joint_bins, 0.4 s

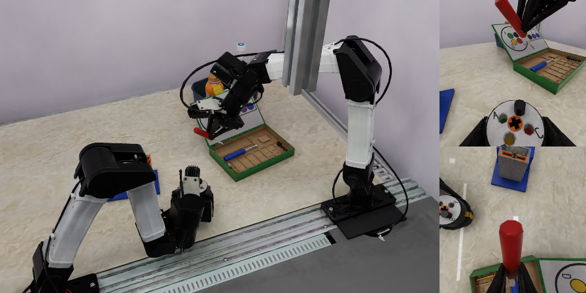R joints 41 98 77 -41 -20 -46, 276 -81 138, 10 54 -83, 99 0 13, 15. L joints -87 123 38 71 -57 -13, 163 3 58, 87 -48 -14, -48 -88 0, 56. Camera -643 245 909, 72 -27 -64, -36 -93 -1

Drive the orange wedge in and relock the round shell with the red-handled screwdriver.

124 165 180 74 168 105 0 128 128 128 128 128 128 42
